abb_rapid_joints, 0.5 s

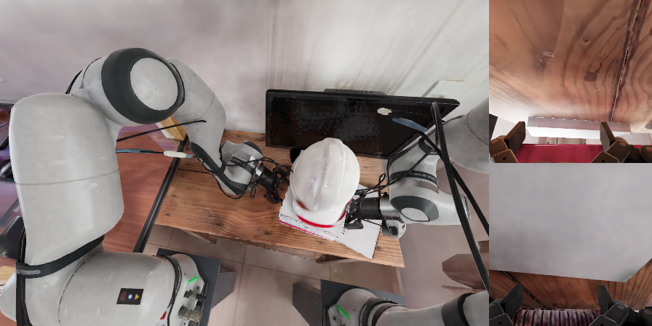R joints -2 31 -10 -148 90 136 1, 334 -256 57, 13 61 -78, -98 21 0, 89. L joints 7 50 -30 -126 -79 150 -15, 375 -64 53, -16 -77 -62, 98 -20 -1, 89. Camera 73 10 829, 48 16 -86, 17 -98 -8
T_ROB_R: MoveAbsJ [-2.4,31.5,-10.4,-148.4,89.9,135.9,0.7], vmax, fine, tool0;
T_ROB_R: g_MoveTo 89.2;
T_ROB_L: MoveAbsJ [6.7,50.0,-30.2,-126.3,-79.4,150.0,-15.5], vmax, fine, tool0;
T_ROB_L: g_MoveTo 89.1;

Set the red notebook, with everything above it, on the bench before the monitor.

T_ROB_R: MoveAbsJ [3.8,30.9,-3.1,-146.7,96.4,138.4,3.3], vmax, fine, tool0;
T_ROB_L: MoveAbsJ [13.8,46.2,-28.4,-131.8,-79.9,145.2,-11.3], vmax, fine, tool0;
